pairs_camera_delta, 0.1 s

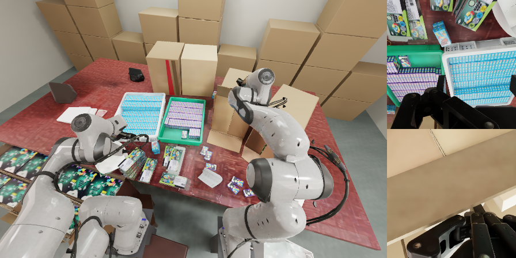R 311 -265 952, 3 -15 99, -81 -58 -6, 0. L -379 46 838, 0 20 98, -99 -12 3, 88. Camera 1078, 2 -64 -77

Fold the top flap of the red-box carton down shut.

R: position x=-5 y=+45 z=+5 rotation rx=-2.0 ry=+0.5 rz=+0.2 grip=-1 | L: grip=+1
